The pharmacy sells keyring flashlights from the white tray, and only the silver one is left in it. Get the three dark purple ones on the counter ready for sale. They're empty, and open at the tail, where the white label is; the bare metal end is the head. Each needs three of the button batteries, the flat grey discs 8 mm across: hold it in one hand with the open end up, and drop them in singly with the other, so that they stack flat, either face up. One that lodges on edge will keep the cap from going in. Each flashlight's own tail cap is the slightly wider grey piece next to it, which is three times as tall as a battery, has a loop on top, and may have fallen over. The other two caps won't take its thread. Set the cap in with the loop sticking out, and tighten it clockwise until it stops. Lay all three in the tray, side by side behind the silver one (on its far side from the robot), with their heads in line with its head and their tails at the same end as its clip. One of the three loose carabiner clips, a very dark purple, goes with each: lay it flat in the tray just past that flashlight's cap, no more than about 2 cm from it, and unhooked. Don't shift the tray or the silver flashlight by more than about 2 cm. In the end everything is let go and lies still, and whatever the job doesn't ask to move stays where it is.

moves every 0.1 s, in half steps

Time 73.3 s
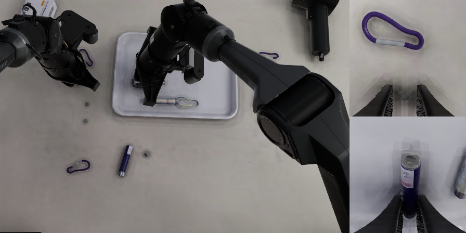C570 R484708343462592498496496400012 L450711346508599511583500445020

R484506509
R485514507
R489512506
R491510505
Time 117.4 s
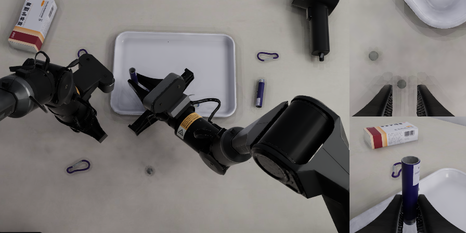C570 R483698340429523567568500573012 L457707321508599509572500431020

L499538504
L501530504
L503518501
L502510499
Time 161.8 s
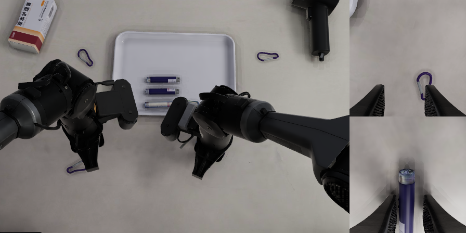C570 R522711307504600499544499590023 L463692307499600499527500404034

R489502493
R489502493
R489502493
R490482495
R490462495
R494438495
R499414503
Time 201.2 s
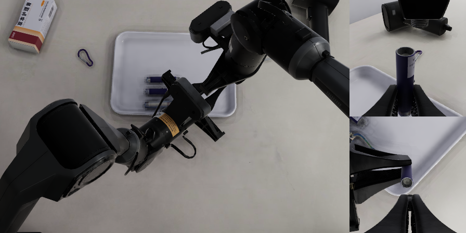C570 R529680334495599510578497563003 L527698337573519566565513425011

hold
hold
hold
hold
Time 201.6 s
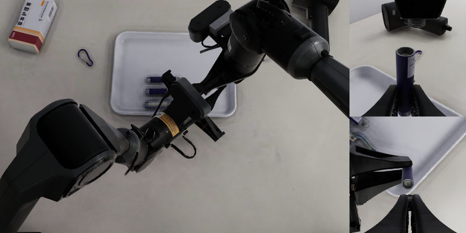C570 R529680334495599510578497563003 L527698337573519566565513425011

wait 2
R497506503498506501498
R494512506498510501498
R492516507498514501498
R492518507499516503498
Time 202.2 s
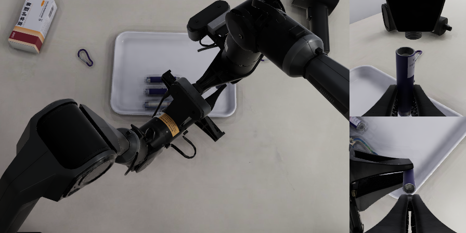C570 R528682334496600509581498558003 L527698337573520566565513425011

R494510506501510502498
R495506506
R497508505 L501494502
R497510505 L500496500
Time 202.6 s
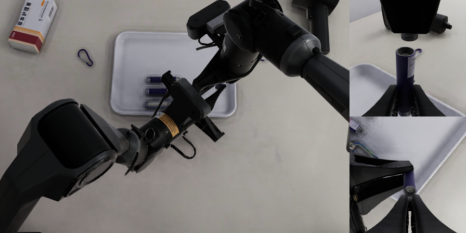C570 R527683334495599509583499556003 L526698337573520566565513425011

R497512505 L502496499
R499514503 L502496499
R501516502 L500496500
R500516500 L501496502
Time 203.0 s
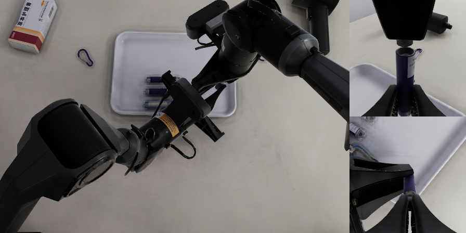C570 R527684335495599509583499555003 L526698337573520566565513425011

R500518500
R500518500
R502516499
R502512499
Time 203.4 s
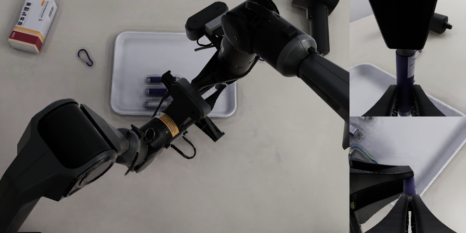C570 R527685335495599509583499555003 L526698337573520566565513425011

R502510499
R502510499
R502510499
R502510499
R502508499
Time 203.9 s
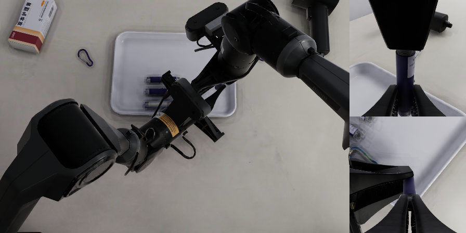C570 R527685335495599509583499555003 L526699337573521566565513425011

R502506499 L500494500
R502504499 L502494499
L502494499
L502494499
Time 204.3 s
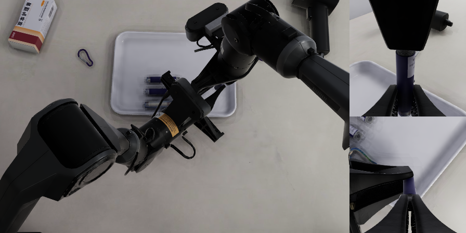C570 R527686335495599510583499555003 L526699337572521566565513425011

L501494502
L501494502
L501494502
L500494500
R501502497501480496498 L502494499
R502502499502460493498 L502494499
R502502499503424491498 L500494500
R501500497507400487498 L501494502
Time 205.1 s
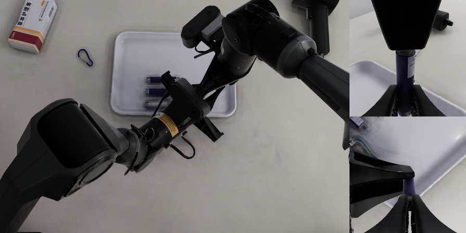C570 R526686335495599510573497569003 L526699337572521566565513425011

R501502497508384485498 L501494502
R502502499507378483498 L503494501
R504500499508394485498 L502494499
R504500499507412487498 L502494499
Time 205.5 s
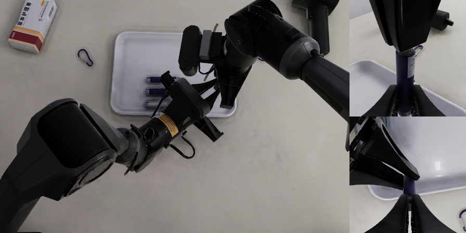C570 R526686336495599510512491599003 L526699337572521566565513425011

R504502499504446492498 L503494501
R504500499501474496498 L502496499
R503498497499490498498
R503500497
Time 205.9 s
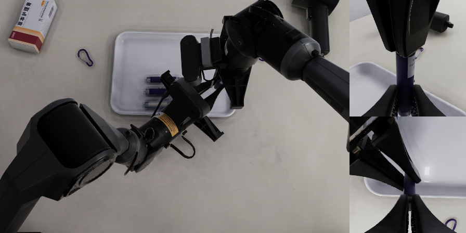C570 R526686336495599510495489599003 L526698338572520566565513425011

R503500497
R503500497
hold
hold
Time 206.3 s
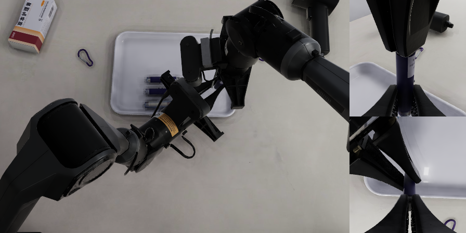C570 R526686336495599510494489599003 L526698338572520566565513425011

hold
R501500497498514501507
R502500499497528503500
R502500499497544505500
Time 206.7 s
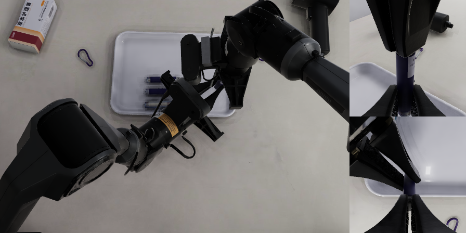C570 R526686336495599510501490599003 L526698337572520566565513425011

R500498500495554506500
R500498500494576508500
R500496500493596511500
R500496500492618513500
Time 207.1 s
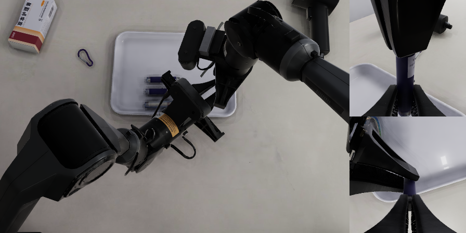C570 R527686335495599511541492591003 L526698337573520566565513425011

R499496503490628516500
R499498503490634516500 L497502503
R497498503488636516500 L497504503
R496500501490620514500 L496506501
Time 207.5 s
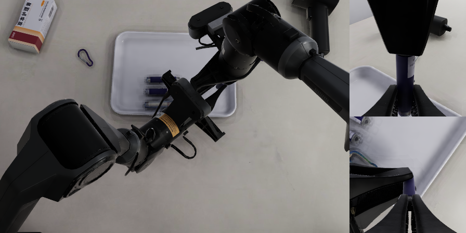C570 R527685335495599510591500543003 L527697337573519566565513425011

R496502501492604513500 L498506501
R496502501494568508500 L498506501
R495500504495540506507 L498506501
R493500504497522503500 L498506501
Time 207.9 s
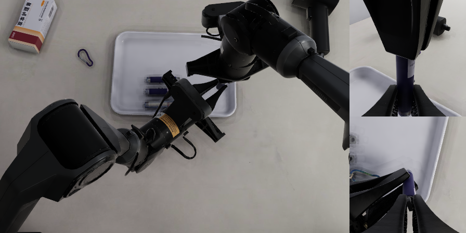C570 R527685335496599510599503513005 L527698337573519565564514424011

R493500504499516503500 L498506501
R493500504499514504500 L498504501
R493500504499512504500 L498504501
R493500504499508503500
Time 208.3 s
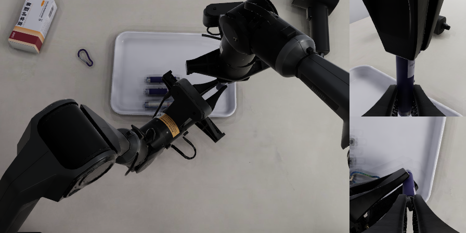C570 R527686335496599510600503509006 L527698337573520565564514424011

R492498502499506503500
R494498502
R496498501501502502507
R496498501
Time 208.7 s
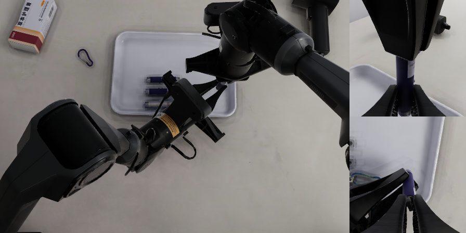C570 R527686335496600509600503506006 L527698337573520565564513424011

hold
hold
hold
R499496503503498501514
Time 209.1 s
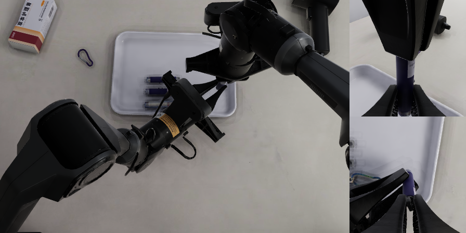C570 R527686335496600508600504505008 L527698337573520566564513425011

R498494501502498499510
R501474497502496499505
R506454498 L499506498
R517454507503476497500 L499506498
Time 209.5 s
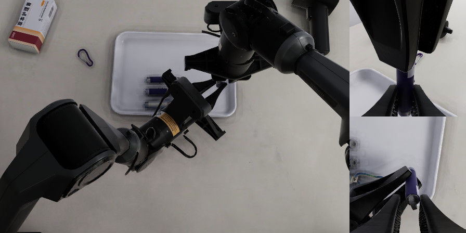C570 R526684335495600508600505504017 L527697338573518566565513425011

R527458521506458494500 L501510496
R549490543505424488500 L499510496
R568518563503398484500 L499508496
R584544574498378482506 L487508506494502521490
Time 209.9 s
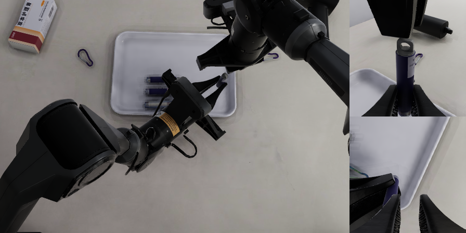C570 R532685341495600506591502541017 L527697338573519566565513425011

R593558576496370480506 L475508514489502537490
R599562574497366482506 L460506525483504558490
R604560572498364486500 L448508529480506569490
R603554566498370488500 L444504528480510576490
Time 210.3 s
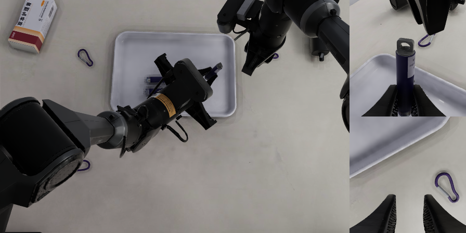C570 R547697352498600498545503589024 L521696342565543563559524423011

R599550561500376492500 L441502527481514579490
R573546546502408493500 L438502524481516581490
R551544534503434495500 L436502522480518582490
R529540520505464494500 L433504519476518585490
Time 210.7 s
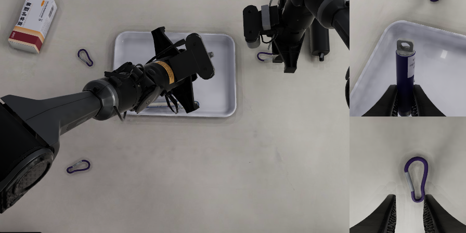C570 R558707358499600495502505600024 L512694348545572552537537415011

R513538515505478496500 L429506520474516586490
R509526510505486496500 L424514520471516589490
R509522503503490495500 L423530516466516590490
R510512499501490496500 L427544506460512586490
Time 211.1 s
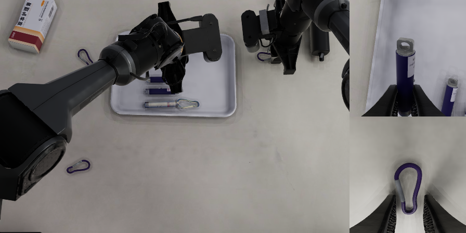C570 R558711359499600497498503600024 L503693353513592538512537408011

R512508498501492496500 L429548501461508582490
R512508498501492496500 L444552495468502558490
R512508498501490496500 L455554491477500539490
R510508499501490496500 L469556489482498524490
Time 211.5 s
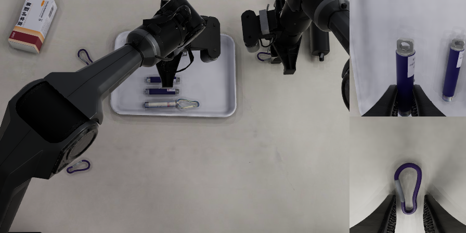C570 R558711359499600497497503600024 L496699353487596524501524403011

R510508499501490496500 L479556488486498517490
R510508499501492496500 L484542490492498513490
R508508498 L486526490493498511490
R505506496 L487514493496498508490
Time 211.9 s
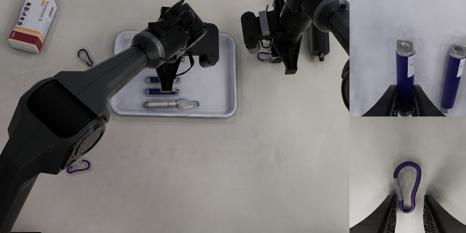C570 R559711360500600498494502600024 L495704353484596521500522402011

R505506494 L489510493496498508490
R505506494 L489510493495498506490
R505506494 L489510493495498506490
R503506495 L489510493495498506490
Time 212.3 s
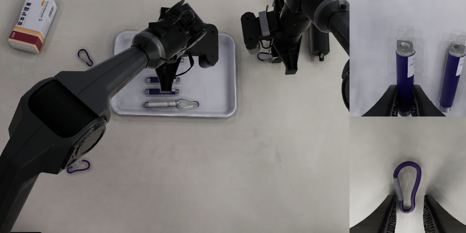C570 R559711360500600498494502600024 L494705353482596520501521402011

R503506497 L492508494
R505506496 L497504497
R505506494
R503506495
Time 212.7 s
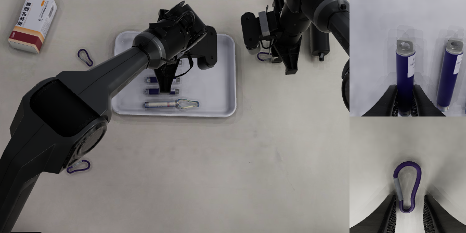C570 R559711360500600498493502600024 L494705352481596519501520402011

R503506497
R503506497
R503506497 L497506499500500500506
R503506497 L495512497
R503506495 L493518498
R503506495 L492524496
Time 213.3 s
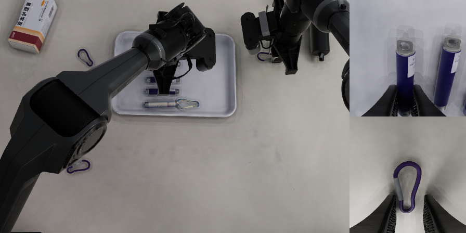C570 R559711360500600498493502600024 L493706351480596518501519402012

R503506497 L494524495
R503506497 L495526497500500500500
R503506495 L497518499
R503506495 L500512500
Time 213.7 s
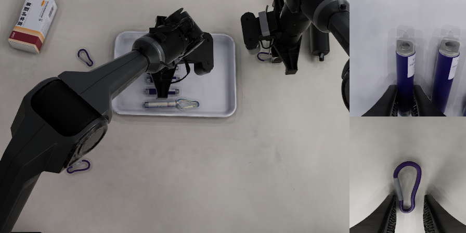C570 R559711360501600498493502600024 L492709351479596518501519402012

R503506497 L500508500502502499514
R503506497 L500506500502502499510
R503506497 L500508500500502500505
R503506495 L501510496
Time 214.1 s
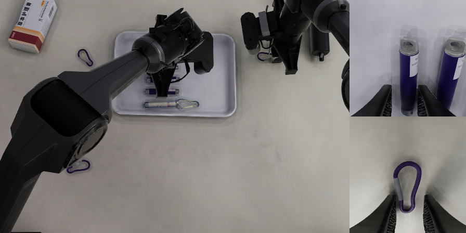C570 R559711360501600498493502600024 L492709352479596519501520402022

R503506497 L501508496
R503506497 L501508496
R503506495497502499495 L499488496
R503506497497502499495 L499468496
R503506495497502499491 L496442493499500498500
R504504492496500499491 L496416493503502495500
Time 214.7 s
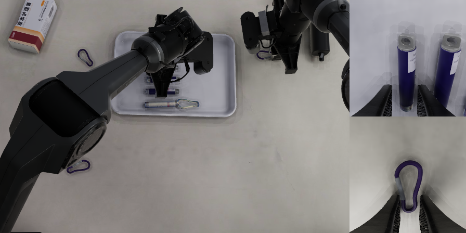C570 R559711360501600500493500600016 L492706351479596519500520402021

R504504492496500499492 L467426460494496494500
R502504493496500501494 L438450429484492495500
R503480495498502501495 L414480399479486494500
R503456495498502501495 L406496387480484490500
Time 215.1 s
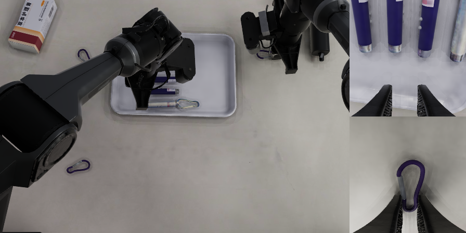C570 R559711360501600500493500600013 L482701340479597510504511401021

R481438493498502501505 L409500384486482483500
R460418494 L413500385490480480500
R413422502508506504500 L418502385495478478505
R370430505514506506500 L422502384497474478505
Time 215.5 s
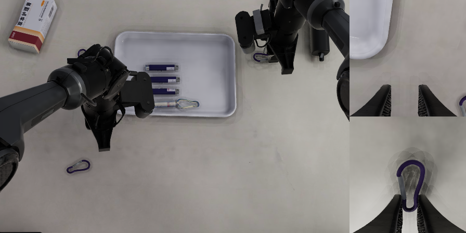C570 R553707357503600494495506600013 L463703316486599498517500401024

R344444497517506507500 L424504385502472479505
R335450489518508509500 L427504389504470478500
R345456481514508510500 L449514418507476481500
R357462478514508510500 L469524447508482485500
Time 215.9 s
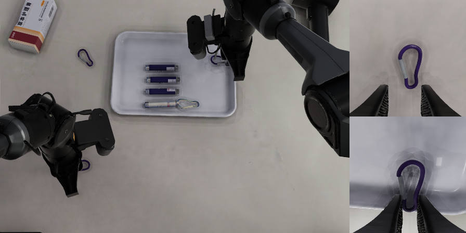C570 R530705353502600499497501600013 L451706296495600495532497405027

R393476485509506508500 L492532482508490491500
R424486492504506507500 L505536503506494494500
R455498504501504504500 L510530512507498496500
R475502508499504503500 L507526510
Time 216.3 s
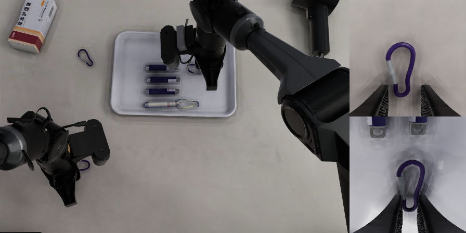C570 R520709350503600498498502600013 L450711295498600498534499406027

R482490508 L506514506
R482476510504502505500 L506508506
R484476509504502507500 L506508506
R484476509504502507500 L506508506
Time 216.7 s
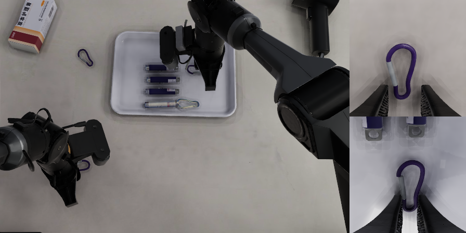C570 R520710351504600497499503600013 L450711295498600499535499406027

R484476509504502507500 L506508506
R484476509504502507500 L504508507
R486478509504502505500 L504508507
R487480506504502505500 L506508506
R492484502 L506508506
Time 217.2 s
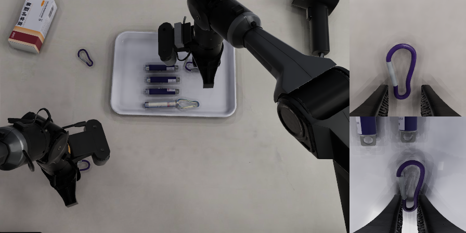C570 R519708352502600499500501600013 L450711295498600499535499406027

R496488499 L504508507
R497490499 L504508507
R498490501 L506508506
R498492501 L506508506
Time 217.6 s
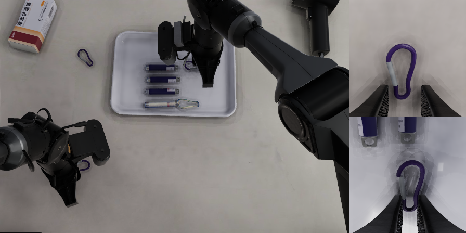C570 R519708352502600499500501600013 L450711295498600499535499406027

R499496498 L506508506
L504508507
L506508506
L506508506
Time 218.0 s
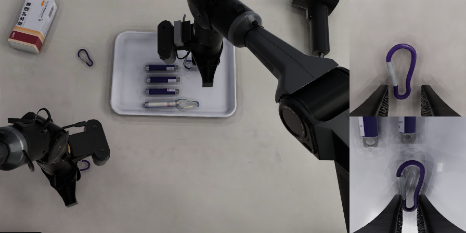C570 R518707352501600499500501600013 L450711295498600499535499406027

L504508507
L504508507
R499508498 L506508506
R499512498499498498500 L506508506
R499516498497496499500 L506508506
R501520497 L504508507
R502524499497494499500 L504508507501500497495
R502530499497494497500 L506508506501500497495
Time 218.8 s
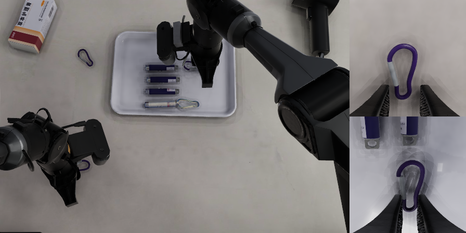C570 R518707351502600499499501600013 L450711295499600499535500406024

R501528497497494497500 L506508505501500497491
R501522497 L505508503500500500491
R500516500 L505508503500500500491
R500500500500500500500 L500500500500500500492
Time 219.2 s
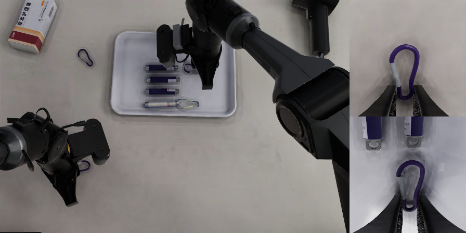C570 R518709351502600498498502600013 L450711295499600499535499406014

L500500500500500500493
L500500500500500500494
L500500500500500500495
R499506503 L500502500500500500495
R499510504 L500502500500500500505
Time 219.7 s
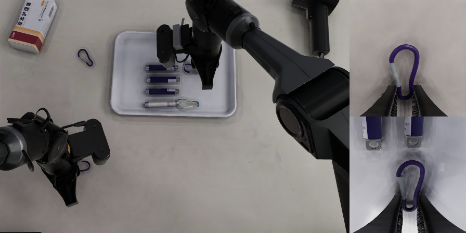C570 R518709351502600498498502600013 L450711295499600499535499406013

R499514504500498500500 L501500502
R501518504 L501500502
R501516504 L500500500
R501516504
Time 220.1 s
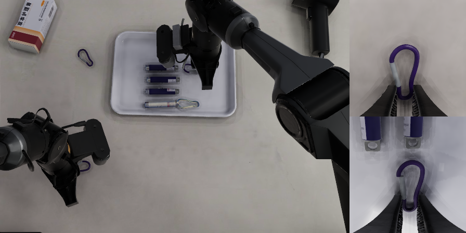C570 R518709351502600498498502600013 L450711295499600499535499406013

R501514504499498498514
R501514504499498498508
R501512504
R501510504
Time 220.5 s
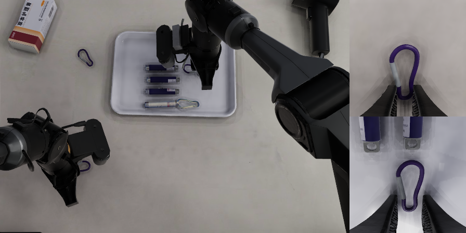C570 R518710351502600498498502600021 L450711295499600499535499406013

R501510502
R503510501
R502510499
R502488499501498502500 L500478500
